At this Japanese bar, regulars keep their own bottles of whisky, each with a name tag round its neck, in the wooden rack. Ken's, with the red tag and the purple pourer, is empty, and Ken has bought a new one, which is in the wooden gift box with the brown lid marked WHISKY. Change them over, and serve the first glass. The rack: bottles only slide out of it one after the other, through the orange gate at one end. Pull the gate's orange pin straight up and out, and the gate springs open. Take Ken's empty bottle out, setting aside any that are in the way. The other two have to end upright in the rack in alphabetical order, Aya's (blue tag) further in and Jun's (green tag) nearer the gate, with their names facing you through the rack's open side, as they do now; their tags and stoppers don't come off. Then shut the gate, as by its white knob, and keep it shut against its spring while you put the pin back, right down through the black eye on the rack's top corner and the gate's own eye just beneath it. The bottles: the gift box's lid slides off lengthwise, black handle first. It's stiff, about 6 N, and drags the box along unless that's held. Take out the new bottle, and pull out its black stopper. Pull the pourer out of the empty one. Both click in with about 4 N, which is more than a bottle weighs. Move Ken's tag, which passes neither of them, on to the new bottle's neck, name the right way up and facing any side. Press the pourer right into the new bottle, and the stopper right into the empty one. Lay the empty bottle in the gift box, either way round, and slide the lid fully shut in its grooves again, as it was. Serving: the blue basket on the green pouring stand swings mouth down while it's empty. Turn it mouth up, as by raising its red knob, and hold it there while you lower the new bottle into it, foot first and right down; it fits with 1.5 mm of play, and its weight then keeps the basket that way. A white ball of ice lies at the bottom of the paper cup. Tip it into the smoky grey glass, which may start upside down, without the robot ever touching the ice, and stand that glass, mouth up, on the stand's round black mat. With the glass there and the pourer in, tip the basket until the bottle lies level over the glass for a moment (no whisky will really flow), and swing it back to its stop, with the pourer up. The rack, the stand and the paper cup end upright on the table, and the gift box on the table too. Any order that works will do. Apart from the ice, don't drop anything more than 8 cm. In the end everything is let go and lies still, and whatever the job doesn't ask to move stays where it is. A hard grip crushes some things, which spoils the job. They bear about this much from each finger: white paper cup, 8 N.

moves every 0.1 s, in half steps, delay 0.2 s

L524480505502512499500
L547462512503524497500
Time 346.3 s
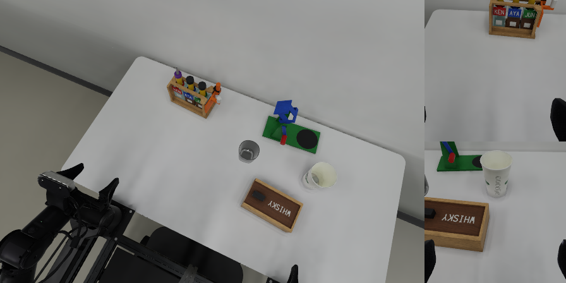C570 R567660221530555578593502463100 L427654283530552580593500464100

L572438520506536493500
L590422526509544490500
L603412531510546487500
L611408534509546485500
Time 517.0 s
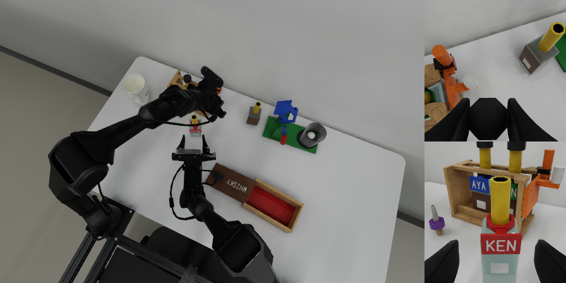C570 R487692327497521598600501502061 L508668348544577546572500430027

R503506542
R504504529
R503500516
R503500507
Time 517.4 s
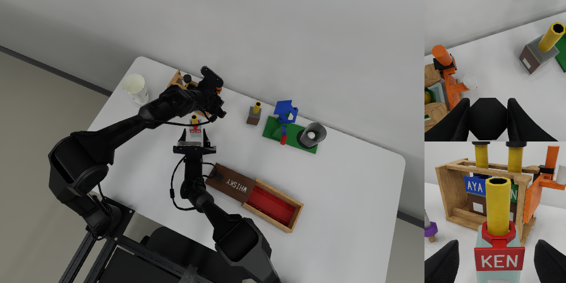C570 R488694332498522598600502502061 L508668348544577546572500430027

R502498504
R503498503502500499495
R503496503502500499495
R503498503502500499492
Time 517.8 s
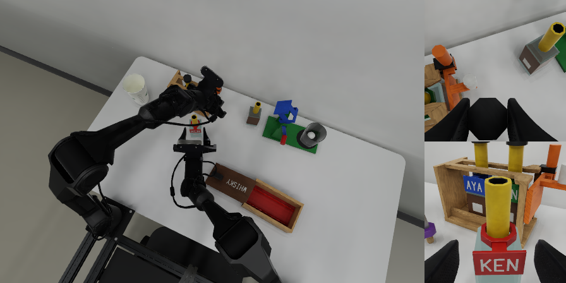C570 R488694332498522598600502502059 L508668348544577546572500430027

R503498503502500499492
R503498501502500499492
R501498502502500499492
R500498500500500500492
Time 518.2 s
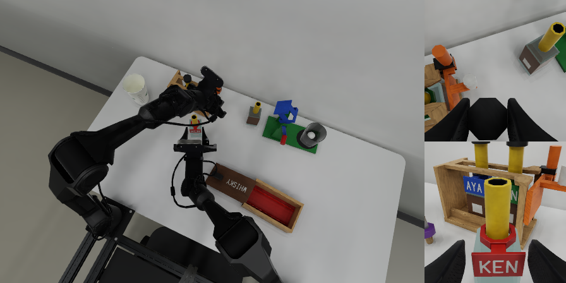C570 R488694333497521598600501503048 L508668348544577546572500430027

R502498499500502500492
R502498499500502500492
R500498500500500500492
R500498500500500500495
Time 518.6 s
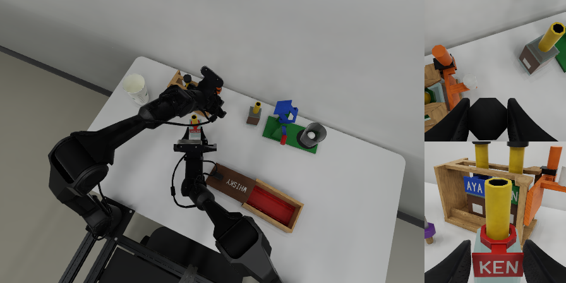C570 R488694333497521598600500503041 L508668348544577546572500430027

R500498500500502500506
R502476499
R502454499
R501434497
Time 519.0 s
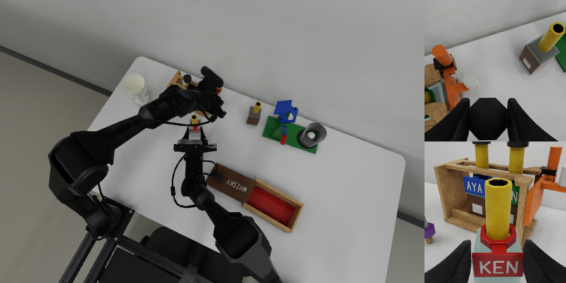C570 R488693333498521598600500502041 L508668348544577546572500430027

R497420497
R505416496
R514414496499500503500
R540444491499506507500
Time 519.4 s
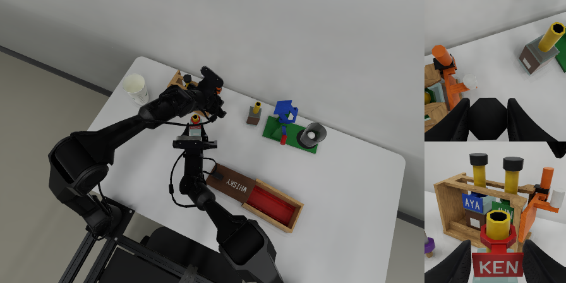C570 R489681333499520598600500501041 L508668348544577546572500430027

R564480487497510508500
R582510483496512511500
R590516480497514512500
R589506478501514513500
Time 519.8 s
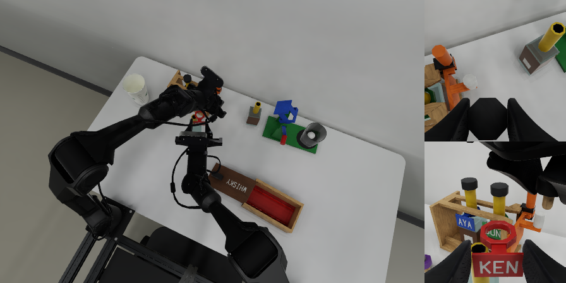C570 R499678331504523597600503496041 L508668348544577546572500430027

R586500477503514512500
R586496486505512511500
R588494496504512509500
R588492500503512507500
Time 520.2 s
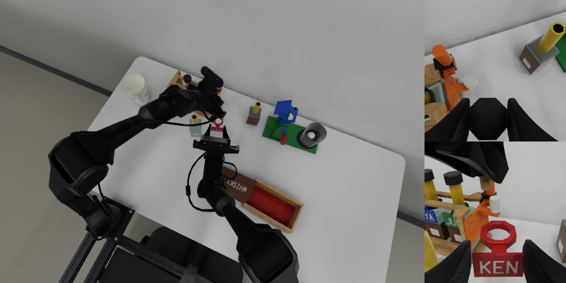C570 R511680328510524597599508488041 L508668348544577546572500430027

R582486518503510503500
R576480534504508498500
R572478544503506497500
R563474553501504493500
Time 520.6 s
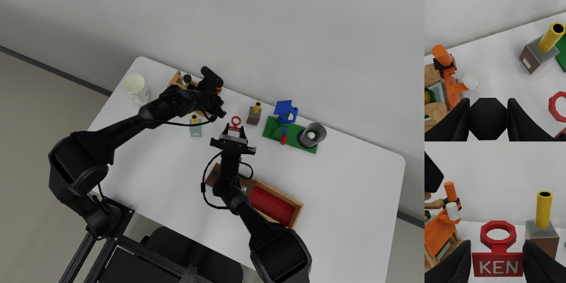C570 R526679331517523596598509481041 L508668348544577546572500430027

R551476556500502489500
R541484552497500488500
R529494540496498491500
R525502531496498491500
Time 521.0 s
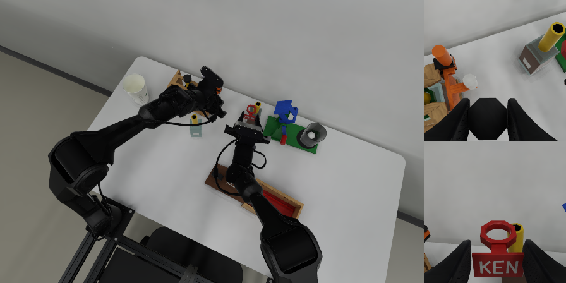C570 R537674340522520596597507477041 L508668348544577546572500430027

R520506526497498493500
R517506523497496493500
R513506518498496495500
R508506514498496496500
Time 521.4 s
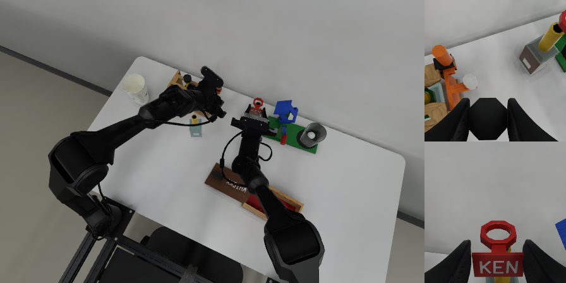C570 R542674345523520595597503476041 L508668348544577546572500430027

R502512510
R498518505
R497522503
R497522503
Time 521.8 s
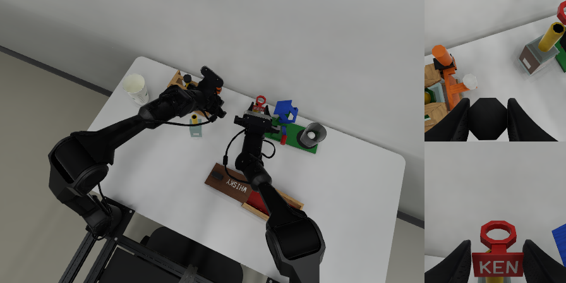C570 R543675346522520595597501477041 L508668348544577546572500430027

R499516503
R501510502
hold
hold
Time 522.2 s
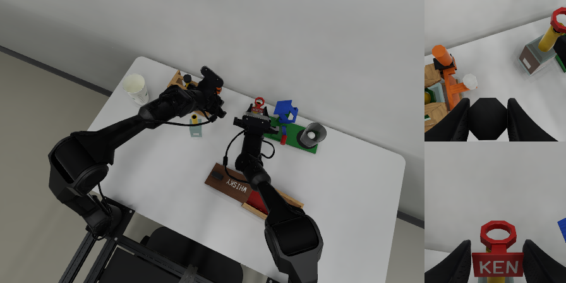C570 R543677346522521595598500478041 L508668348544577546572500430027

hold
R495506498501500497500
R491512495503500497500
R492510497
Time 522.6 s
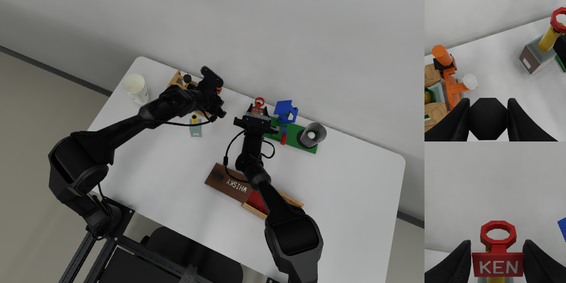C570 R543678346522520595597500478041 L508668348544577546572500430027

R492508497
R492506497
R492504497
R492506497
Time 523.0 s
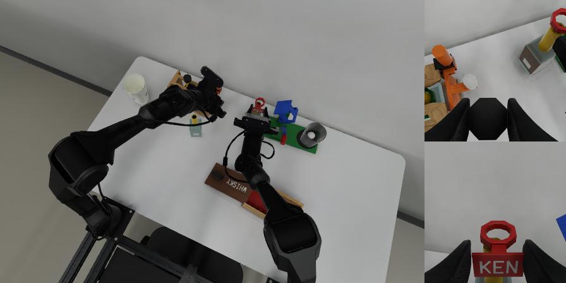C570 R543678346523519595597500477041 L508668348544577546572500430027

R492510497
R495512498
R497512499
R499510498
R499510498
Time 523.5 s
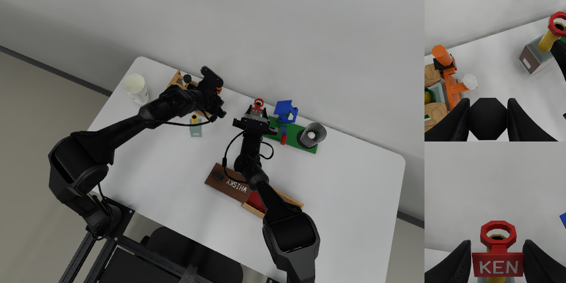C570 R543680346522519596597500478041 L508668348544577546572500430027

R499512498
R498514501
R501516502
R501518502
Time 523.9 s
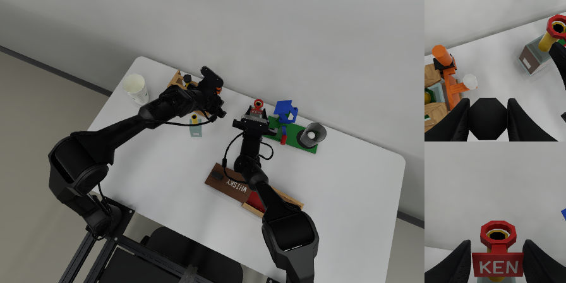C570 R543682346522519596597499478041 L508668348544577546572500430027

R503512501
R503504501
hold
hold
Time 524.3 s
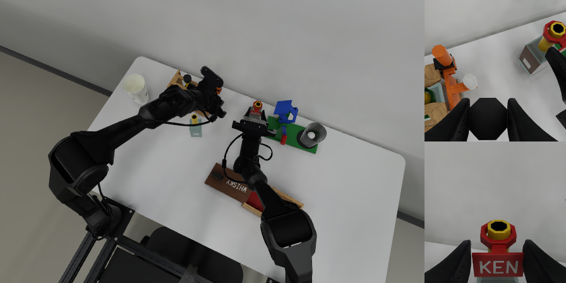C570 R542684346522520596598499478041 L508668348544577546572500430027

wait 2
R503512501
R503524501
R503536501498502501500
R501540502
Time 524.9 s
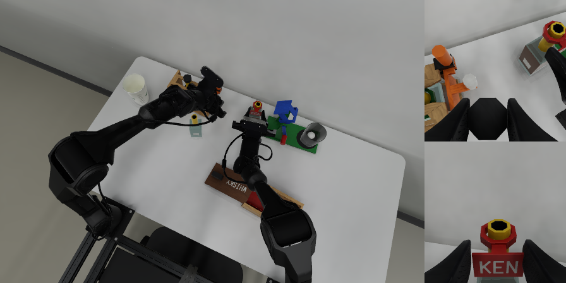C570 R542686346522519596597499478041 L508668348544577546572500430027

R501540502
R500536504
R500520504
R499506503
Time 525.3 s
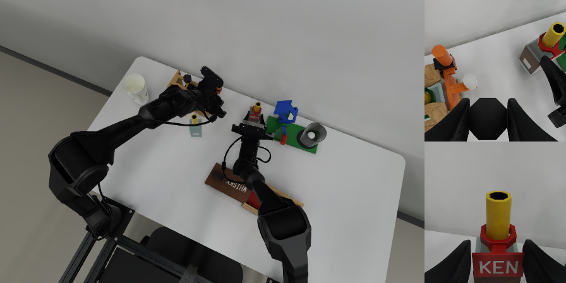C570 R543693346523521595597499477041 L508668348544577546572500430027

hold
hold
R501498502500500500517
R501498502500500500517
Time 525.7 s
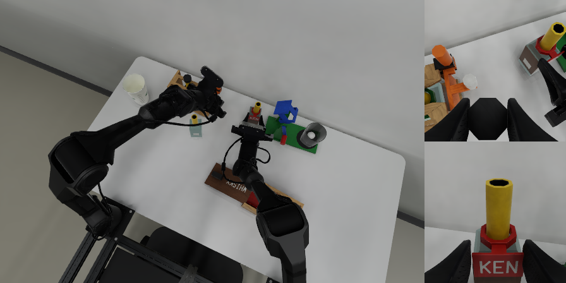C570 R543694346523520595597499477041 L508668348544577546572500430027

R501498502500500500509
hold
hold
hold
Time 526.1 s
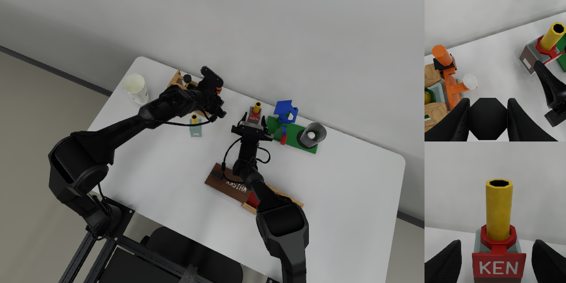C570 R543693346523520595597499477057 L508668348544577546572500430027

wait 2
R492490477
R486480454
R464472444500496500500
R442464447505494502500
R443468460505496502500
R435478472507494501495
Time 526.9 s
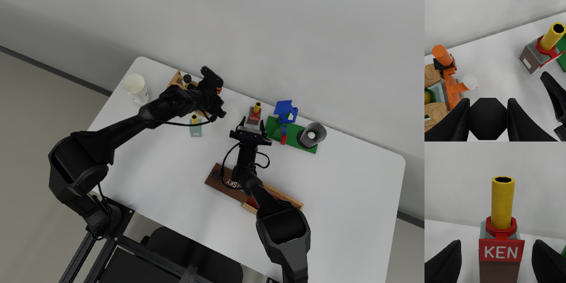C570 R538691339520521596598498480057 L508668348544577546572500430027

R428486482507494501495
R425490485507492501492
R421492485507492501492 L483502492
R418498484506492499492 L469504485
